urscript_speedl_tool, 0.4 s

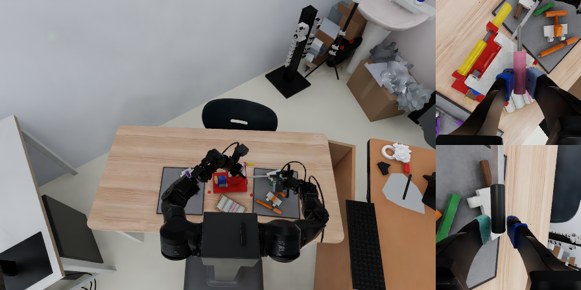R 270 1178 457, -46 63 62, -3 -71 70, 15. L 72 1045 437, 49 87 11, 61 -25 -75, 12. Camera 1246, -2 88 47, 100 2 0

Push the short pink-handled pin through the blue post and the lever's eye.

speedl(in_tool([0.000, 0.000, 0.000, 0.00, 0.00, 0.00]), a=5) # right
rq_move(255) # right
speedl(in_tool([0.000, 0.000, 0.007, -0.02, -0.02, 0.03]), a=5) # left
rq_move(255) # left
